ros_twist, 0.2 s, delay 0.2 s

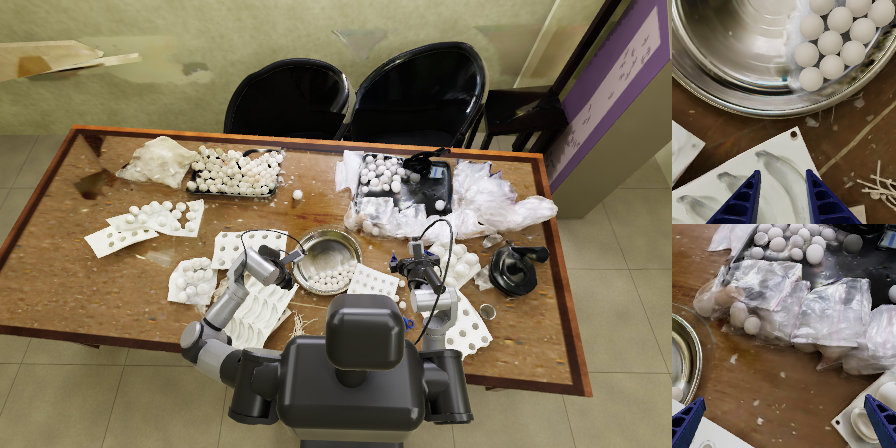R 442 -212 232, 82 13 -56, 17 -99 2, 103. L 382 218 127, 23 -26 -94, -79 -62 -3, 30. Camera -90 9 1426, 48 3 -88, 1 -100 -2

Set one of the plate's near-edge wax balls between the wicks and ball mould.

right_twist: {linear: {x: 0.000, y: 0.000, z: 0.000}, angular: {x: 0.00, y: 0.00, z: 0.00}}
right_gripper: {position: 0.103}
left_twist: {linear: {x: 0.020, y: -0.039, z: -0.040}, angular: {x: 0.14, y: 0.19, z: -0.25}}
left_gripper: {position: 0.030}
